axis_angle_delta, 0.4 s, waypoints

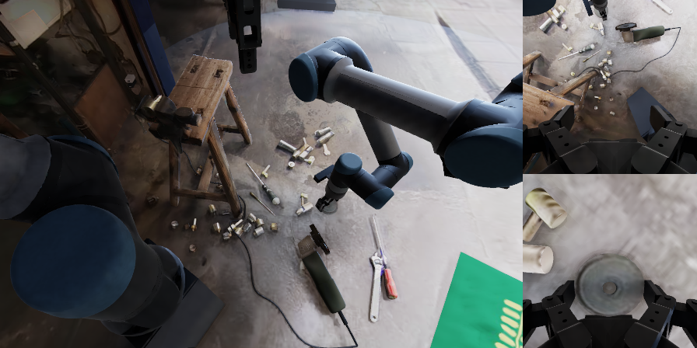R 173 -198 -418, 1 0 -100, 20 -98 0, 77. L 179 125 305, -2 0 -100, -99 16 2, 85. Camera -154 228 506, 51 -20 -83, -37 -93 0

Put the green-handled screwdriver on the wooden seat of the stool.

right position: 0.3 0.5 3.8; rotation: -0.75 0.63 0.21 0.1; gripper: 8.5
left position: 0.0 0.0 0.0
